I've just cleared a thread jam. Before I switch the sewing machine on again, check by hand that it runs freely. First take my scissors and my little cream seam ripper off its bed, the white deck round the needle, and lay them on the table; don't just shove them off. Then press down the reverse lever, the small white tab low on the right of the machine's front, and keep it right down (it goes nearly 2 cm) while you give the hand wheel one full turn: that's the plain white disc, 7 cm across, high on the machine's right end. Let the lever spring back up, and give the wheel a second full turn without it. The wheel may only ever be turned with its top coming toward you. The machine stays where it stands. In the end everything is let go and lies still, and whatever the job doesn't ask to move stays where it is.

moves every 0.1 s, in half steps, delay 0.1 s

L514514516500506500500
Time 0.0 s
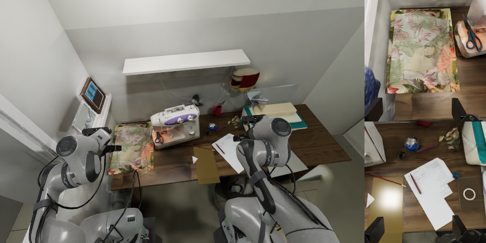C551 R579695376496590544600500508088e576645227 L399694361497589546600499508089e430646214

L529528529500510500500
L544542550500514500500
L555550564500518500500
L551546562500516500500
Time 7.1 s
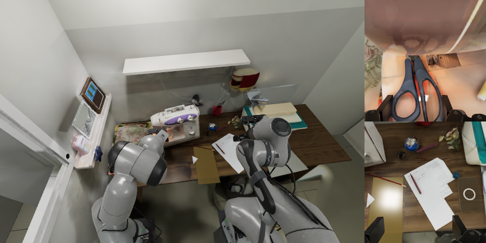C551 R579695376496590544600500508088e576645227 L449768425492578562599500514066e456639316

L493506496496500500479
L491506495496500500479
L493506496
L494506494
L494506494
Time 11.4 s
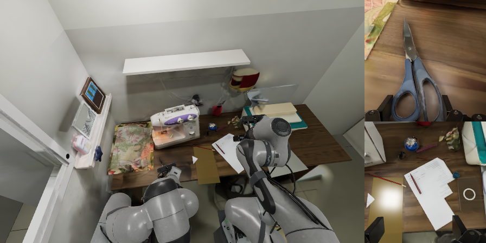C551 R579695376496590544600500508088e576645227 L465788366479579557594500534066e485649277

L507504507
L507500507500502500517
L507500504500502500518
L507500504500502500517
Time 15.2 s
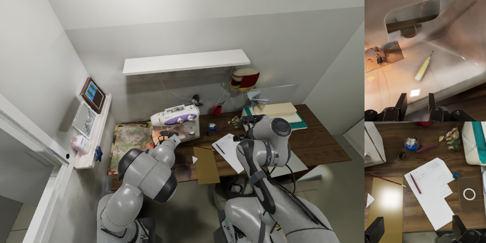C551 R579695376496590544600500508088e576645227 L470762421499573568599508492032e466639306

L515484549502518501500
L513486543502516501500
L510490537502516501500
L511492532502514501500
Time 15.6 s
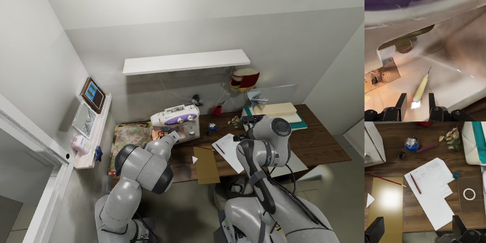C551 R579695376496590544600500508088e576645227 L471761428504573569599509485032e462640312

L509494527502512501500
L507494519502510501500
L509498515502508501500
L509502515500508500500
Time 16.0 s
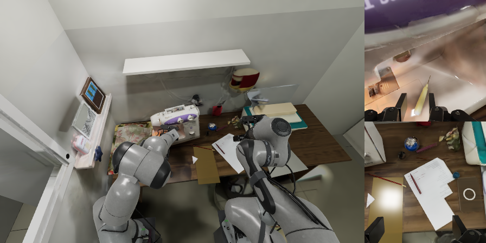C551 R579695376496590544600500508088e576645227 L471761431507572569598508482032e460640315

L508506517500508500500
L506506520502508501500
L504504517
L504506512
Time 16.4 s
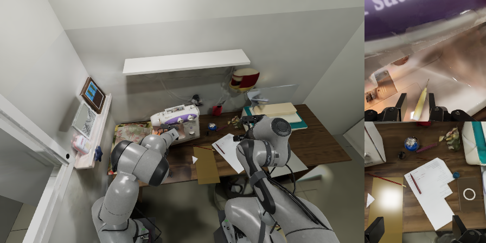C551 R579695376496590544600500508088e576645227 L471761433509572569598508479032e458640317

L506506509
L507508507
L506506506
L505506508
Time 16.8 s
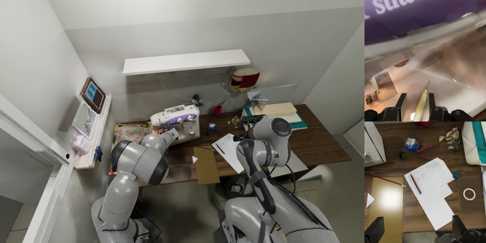C551 R579695376496590544600500508088e576645227 L472761433509572569597508479032e458641318

L503506507
L501504506
hold
hold
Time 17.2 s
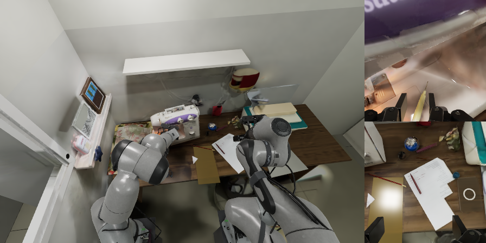C551 R579695376496590544600500508088e576645227 L472762434509571569597509478032e458641318

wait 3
L499506497
L499514494499500502500
L497522493
L496528495
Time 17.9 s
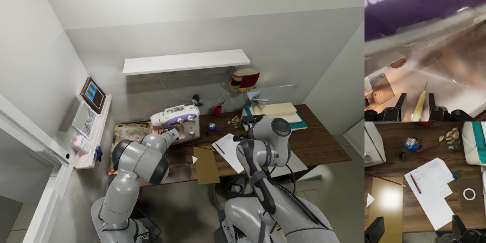C551 R579695376496590544600500508088e576645227 L472763434509572569597509477032e459642319

L498528496
L498524499
L499516502
L499512502
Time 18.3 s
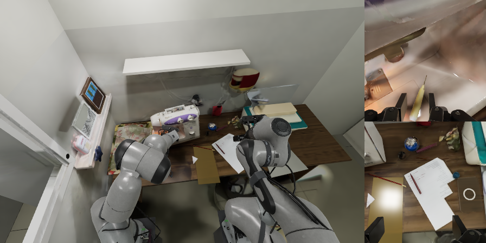C551 R579695376496590544600500508088e576645227 L472765433509571569597510477032e459644320

L499512502498498499468
L498512499498498499468
L498512499498498499472
L496512500497498501482
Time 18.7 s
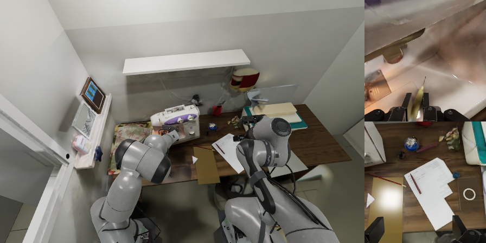C551 R579695376496590544600500508088e576645227 L473766434510571570597510476010e459644321

L494510499497498501490
L495510497497498501490
L495510497497498501490
L496510495
L496510495
L496510495
L496510495
R490506517496502507500 L497494489
R479510534492504514500 L499478483
R464516558486504522500 L509466466
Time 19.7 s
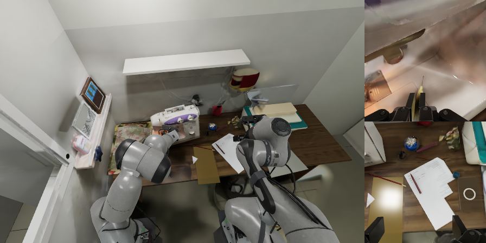C551 R578697378494590543600502508088e577642231 L473765434510571570597510476010e460644319

R454518579482506526500 L522454448
R461514572484504523500 L523454446
R460518581482504522500 L536458433497498498491
R458520584483506525500 L542464425
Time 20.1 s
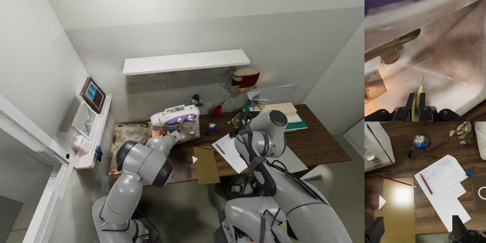C551 R573700385486592537599512506088e579634241 L477763430510570570597510477010e463642315

R456518588483506525500 L544468421497498498491
R455522592483506525500 L552482415
R454522594484506526500 L557494415495498497491
R453524596484506526500 L558504416492498498491
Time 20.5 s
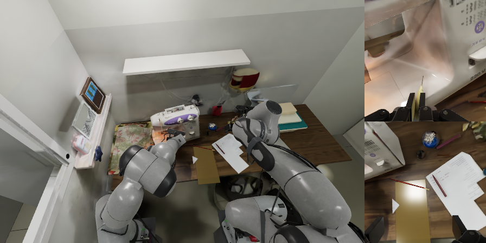C551 R566704397475592529597526502088e581624259 L487762419510571570597508477010e468641307

R466518575489504519500 L538500439494498499491
R467518576490502520500 L533512450494496499491
R463520580491502523500 L529526457494494499491
R460522584492502525500 L531536458494494499491
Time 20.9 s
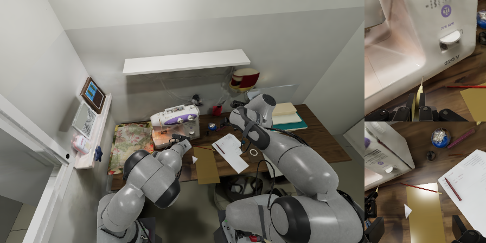C551 R561707405467591525594535498088e582620273 L493765413511572568597507477010e472642303

R458528592489502529500 L534550460495492497491
R456532595488502530500 L534560467495490497491
R460530588488500528500 L530554478498490496491
R459532585486500531500 L525554490498490496491
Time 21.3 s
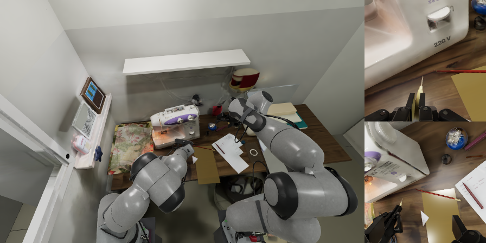C551 R554712418452585521586550493088e580619290 L497776406509575566598507479010e478647302

R457530586485500536500 L522552495500490496491
R464524574488500530500 L517538499500490496491
R464528579487498532500 L513534501500492496491
R460528581484498537500 L511532505503492495491
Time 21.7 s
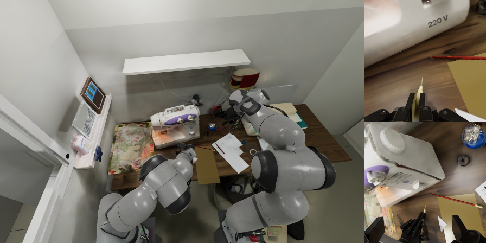C551 R549716426440579516578562489088e576620304 L499783405507576565598507481010e482653302

R468520565488498530500 L510518506503492495491
R471526571487498532500 L509512508503494495491
R467528573485498536500 L512508507503494495491
R465528577481498542500 L509502505503494495491
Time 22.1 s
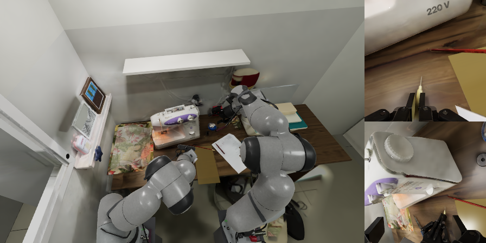C551 R542720435425566510564575483088e572626322 L500787405506576565598506483009e485657303

R466534582479496546500 L508502502503496495491
R466536582478494547500 L506502499502496497491
R467538581478492547500 L506502499
R466536578476492546500 L506502499500496496517
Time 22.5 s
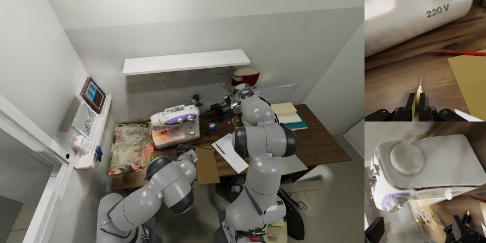C551 R537724443413549504547585475088e572635337 L500787406507575566598506483009e485657303

R468532574475490545500 L506502499500496496517
R469526570473488544500 L506502499500496496517e509506489
R474522566472488542500 L507500497499498497507e510506487
R483514551479490530500 L508500495
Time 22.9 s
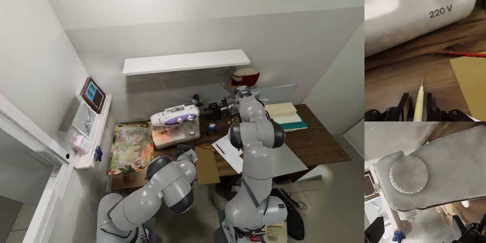C551 R532729453404527494527590466088e575652354 L500787406507575566599504485027e485658303

R487510544479488527500 L506500494
R488504539478488524500 L504500493
R489498533482490522500 L504500493
R493502531483490520500 L503500495
